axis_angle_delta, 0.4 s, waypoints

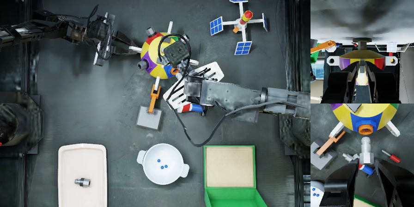R 109 -70 137, 23 13 -96, 54 -84 2, 23. L 227 78 62, -22 -93 -29, 97 -23 0, 8. Camera -2 2 907, 8 1 -100, 0 -100 -1

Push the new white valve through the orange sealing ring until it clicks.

right position: 0.3 0.2 0.1; rotation: 0.91 -0.41 0.07 1.0; gripper: 0.0
left position: 0.0 0.1 -0.1; rotation: -0.62 -0.38 -0.69 0.2; gripper: 0.0
